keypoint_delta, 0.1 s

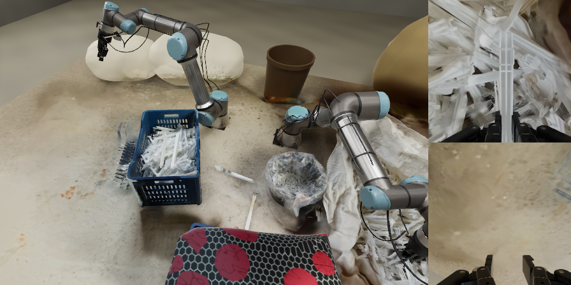R -707 674 1371, -47 87 -15, 47 10 -87, 42. L 700 900 271, 14 99 -3, -96 15 23, 15. Camera 1066, 0 72 69, 100 0 0

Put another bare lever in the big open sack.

R500500500502500496498500504 L500502500516499495486503502
